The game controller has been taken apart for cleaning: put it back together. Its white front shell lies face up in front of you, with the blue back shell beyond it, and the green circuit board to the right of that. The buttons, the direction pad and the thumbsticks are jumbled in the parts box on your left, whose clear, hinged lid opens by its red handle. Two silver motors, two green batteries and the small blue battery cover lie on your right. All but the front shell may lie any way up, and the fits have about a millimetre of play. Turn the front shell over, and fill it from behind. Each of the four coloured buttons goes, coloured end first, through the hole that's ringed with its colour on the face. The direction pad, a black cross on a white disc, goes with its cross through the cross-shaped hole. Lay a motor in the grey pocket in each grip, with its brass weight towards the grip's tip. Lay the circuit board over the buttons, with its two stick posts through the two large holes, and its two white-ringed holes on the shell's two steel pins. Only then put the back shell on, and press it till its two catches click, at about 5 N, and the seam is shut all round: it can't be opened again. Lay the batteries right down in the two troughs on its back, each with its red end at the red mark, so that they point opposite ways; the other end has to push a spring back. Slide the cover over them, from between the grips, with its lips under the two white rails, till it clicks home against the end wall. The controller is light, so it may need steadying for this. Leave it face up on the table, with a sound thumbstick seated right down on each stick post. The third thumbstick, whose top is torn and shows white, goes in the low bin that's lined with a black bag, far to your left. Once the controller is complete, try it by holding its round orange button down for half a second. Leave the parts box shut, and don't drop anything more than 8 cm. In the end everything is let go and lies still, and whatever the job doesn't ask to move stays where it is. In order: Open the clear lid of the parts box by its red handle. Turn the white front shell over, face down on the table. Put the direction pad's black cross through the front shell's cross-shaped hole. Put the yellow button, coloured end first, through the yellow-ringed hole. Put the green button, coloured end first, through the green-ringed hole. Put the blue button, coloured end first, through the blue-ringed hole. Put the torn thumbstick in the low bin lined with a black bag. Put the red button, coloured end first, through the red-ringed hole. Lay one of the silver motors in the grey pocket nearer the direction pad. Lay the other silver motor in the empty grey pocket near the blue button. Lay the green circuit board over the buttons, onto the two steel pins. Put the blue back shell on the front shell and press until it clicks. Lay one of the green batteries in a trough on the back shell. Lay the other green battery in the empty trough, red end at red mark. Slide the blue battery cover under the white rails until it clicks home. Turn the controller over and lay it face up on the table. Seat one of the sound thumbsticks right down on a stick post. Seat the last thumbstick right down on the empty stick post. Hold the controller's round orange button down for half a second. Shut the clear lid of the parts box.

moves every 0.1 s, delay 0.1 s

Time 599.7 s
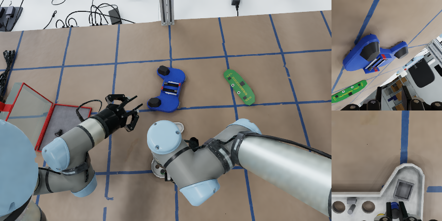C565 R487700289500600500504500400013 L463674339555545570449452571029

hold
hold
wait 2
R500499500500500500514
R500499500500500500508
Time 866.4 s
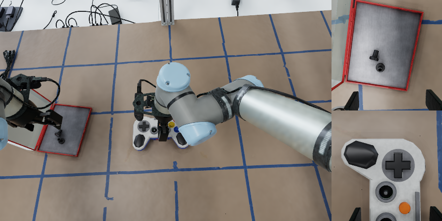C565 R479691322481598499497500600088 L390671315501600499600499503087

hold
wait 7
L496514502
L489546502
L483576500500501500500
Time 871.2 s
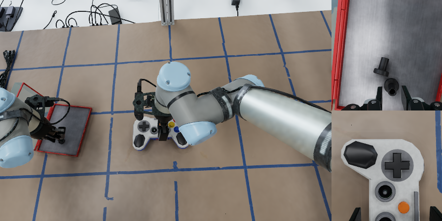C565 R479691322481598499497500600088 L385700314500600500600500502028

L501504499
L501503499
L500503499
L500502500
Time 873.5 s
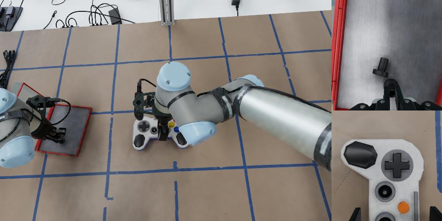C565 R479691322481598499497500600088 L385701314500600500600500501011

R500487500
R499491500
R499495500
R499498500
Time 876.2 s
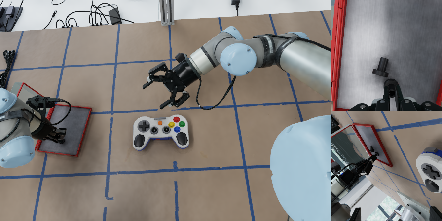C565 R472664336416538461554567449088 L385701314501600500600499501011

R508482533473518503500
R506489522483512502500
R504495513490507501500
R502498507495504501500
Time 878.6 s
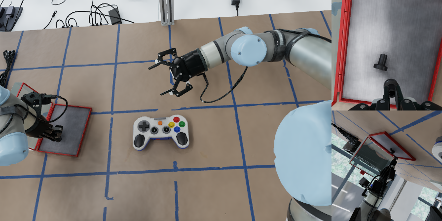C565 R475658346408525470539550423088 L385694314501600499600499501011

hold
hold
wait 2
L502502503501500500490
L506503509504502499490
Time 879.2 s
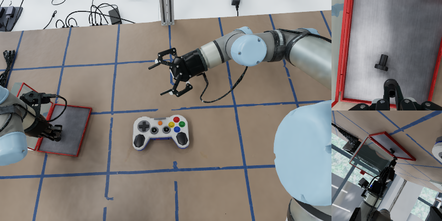C565 R475658346408525470539550423088 L385693314500600500600500501011

L514504520508505497490
L523505533513509494490
L534504546518514492490
L544502557523518490490
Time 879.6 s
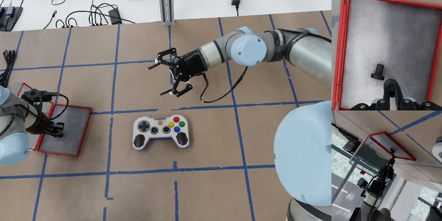C565 R475658346408525470539550423088 L387694319502600506600498498011

L554498566528522489490
L564492571533526489490
L574484572537530488490
L582476568540533489490
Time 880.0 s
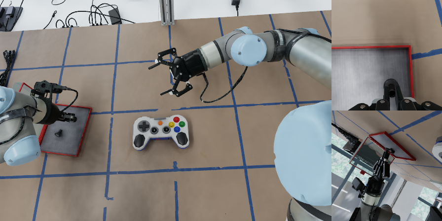C565 R475658346408525470539550423088 L399694335514595527598492480011

L590467561543536489490
L595459550545538490490
L599453537546539491490
L600448522547540493490
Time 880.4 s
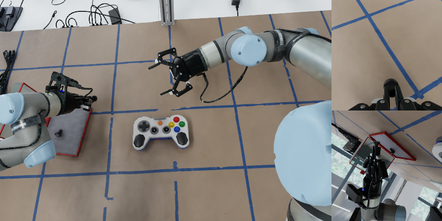C565 R475658346408525470539550423088 L419686351533579552587496450011

L599446507546539494490
L595447493545538495490
L589449480543536496490
L581454471540533497490
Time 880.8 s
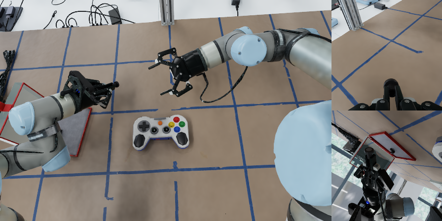C565 R475658346408525470539550423088 L442673355556554563567517427011

L571460465536530498490
L560466463531526499490
L548474466525521499490
L535482473518515499490
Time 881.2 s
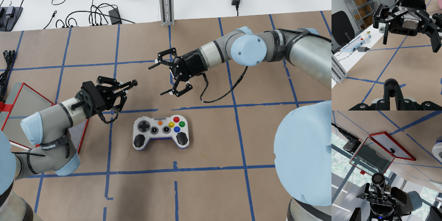C565 R475658346408525470539550423088 L460663349572533561547540421011

L523489481511510499490
L513495488506506499490
L508498493503503500490
L504500496
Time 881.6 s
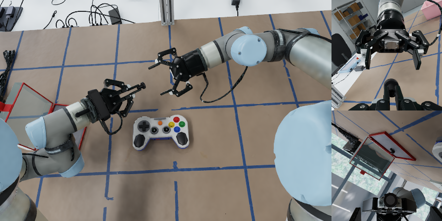C565 R475658346408525470539550423088 L466659344578526557540549423011

L503501497
L502501498
L502501498
hold
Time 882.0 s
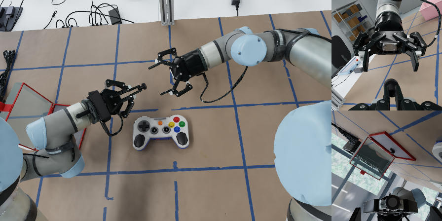C565 R475658346408525470539550423088 L467659343579525556539550423011

hold
hold
hold
hold
R497501499500499500460
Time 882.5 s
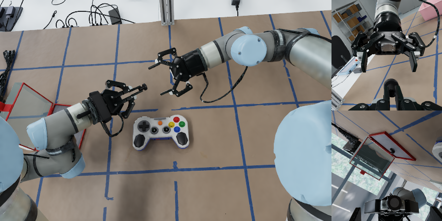C565 R475658346408525470539550423088 L467659343579525556539550423011

R495502498500499500460
R494502497500499500460
R493503497
R494503497500500500460
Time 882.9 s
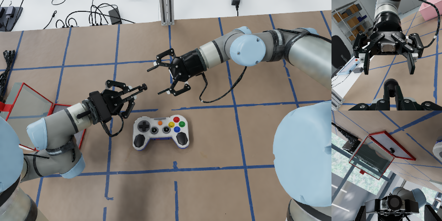C565 R474658346408525469539551423069 L467659343579525556539550423011

R494503498500500500476
R495503498500500500489
R495503498500500500489
R495503498
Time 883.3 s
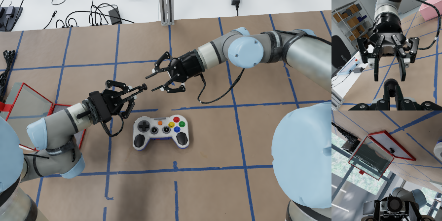C565 R473658346408525469539551423039 L467659343579525556539550423011

R495503498
R495503498
R495503498
R496503498
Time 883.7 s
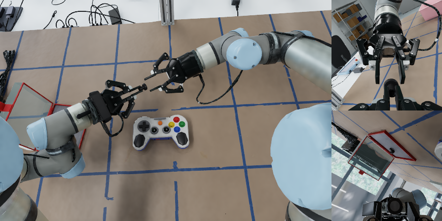C565 R471659345408525469539551424037 L467659343579525556539550423011

R496503499
R496503499
R496503499
R496503499
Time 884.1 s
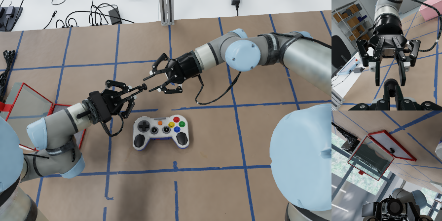C565 R470659345408525469539551424037 L467659343579525556539550423011

R496503498
R496503498
R496503498
R497502499
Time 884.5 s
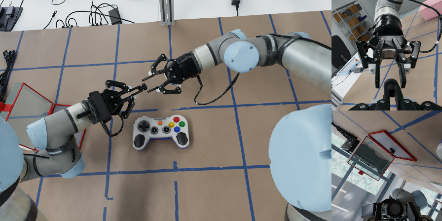C565 R470659344408525469539551424037 L467659343579525556539550423011

R498502499
R499502500
hold
hold
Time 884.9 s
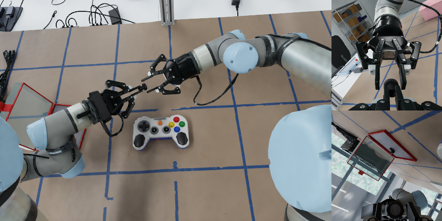C565 R469659344408525469539551424037 L467659343579525556539550423011

hold
hold
hold
R500500500500500500463
R500499500500500500463
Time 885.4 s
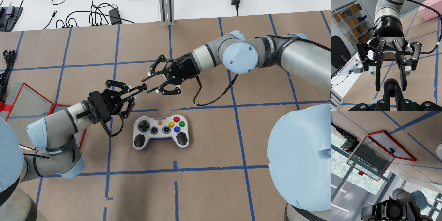C565 R469660344408525469539551423037 L467659343579525556539550423011

R500499500500500500463
hold
R500499500500500500474
R500499499500500500479
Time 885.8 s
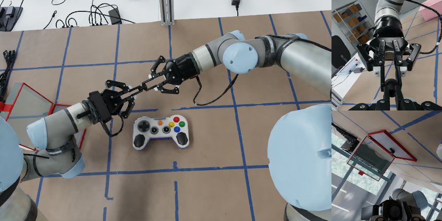C565 R469660344408525469539551423022 L467659343579525556539550423011

R500499499500500500479
R500499500500500500479 L500500500500500500523
L500500500500500500523
L497499498500500500523
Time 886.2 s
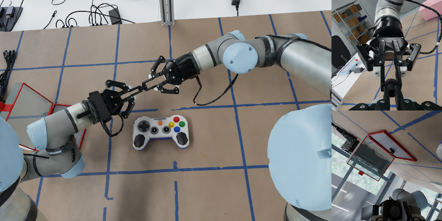C565 R469660344408525469539551423022 L467659343579525556539550423011

L494498497500500500523
L492498495500500500515
L491497494
L491497494
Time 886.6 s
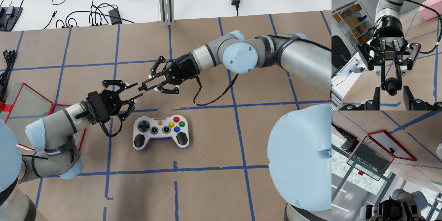C565 R469660344408525469539551423022 L466659342579525556539550423034

L492497494
L492493494
L492488494
L492483494
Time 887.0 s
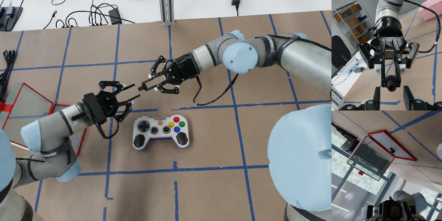C565 R469660344408525469539551423022 L464658341579525556539550423034

L493484495
L495488496
L497492497
L499496498
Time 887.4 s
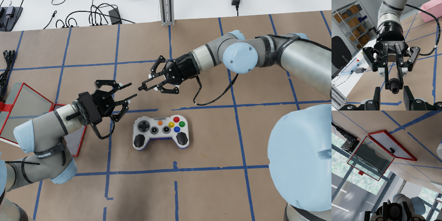C565 R469660344408525469539551423022 L462654340579525556539550423034

L499498499
hold
hold
hold
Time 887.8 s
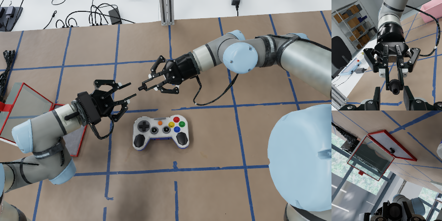C565 R469660344408525469539551423022 L462654339579525556539550423034

L496502503498498500500
L485509510494494501500
L466520520487487502500
L443533528478479504500
L420546531470471506500
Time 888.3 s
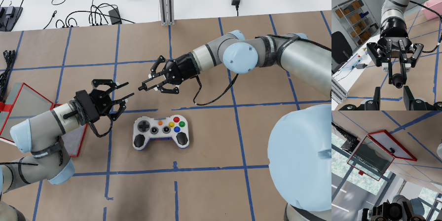C565 R469660344408525469539551423022 L458656341576529558542546422034

L398559527462464508500
L381569515456459509500
L404556506465467507500
L397559490462465508500
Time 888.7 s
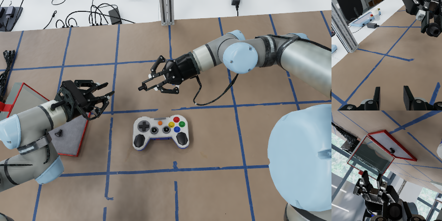C565 R469660344408525469539551423022 L436668349556550565561527426034

L393560472460464509500
L385562454456462510500
L409549457465470508500
L412545445465470509500
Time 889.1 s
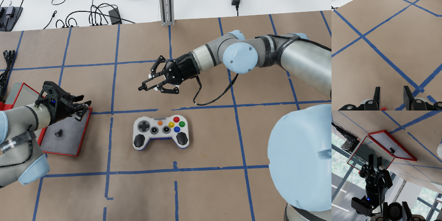C565 R469660344408525469539551423022 L411683344533574558580510441034

L419538437466472509500
L424533431467474509500
L434527432470477508500
L451519444477482506500
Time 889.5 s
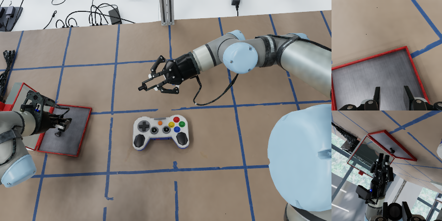C565 R469660344408525469539551423022 L391693330516590540592501461034

L468511462484488504500
L482506477491493502500
L491503488495496501500
L495501495
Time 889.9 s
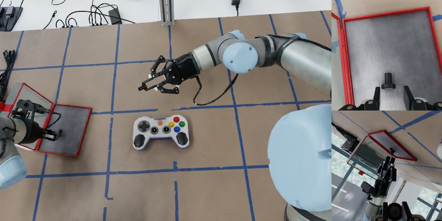C565 R469660344408525469539551423022 L381696319508596527596500472034

L497501498
hold
hold
hold
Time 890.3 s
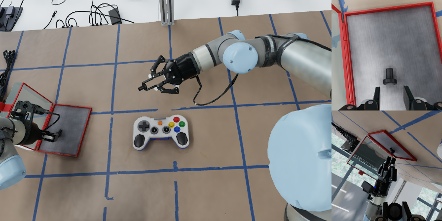C565 R469660344408525469539551423022 L381697318508596525596499473034

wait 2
R500499499506497500490
R500497499512494499490
R500495499519492499490
R500493500523490499490
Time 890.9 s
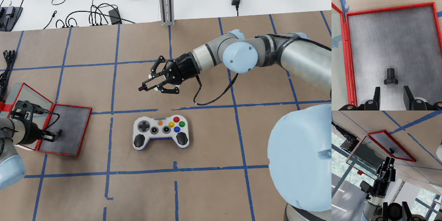C565 R469660344409526469541553426022 L380697318508596525596500473034

R500492500525489499490
R500491500526488499490
R500491500526488499490
R500491501527488499490
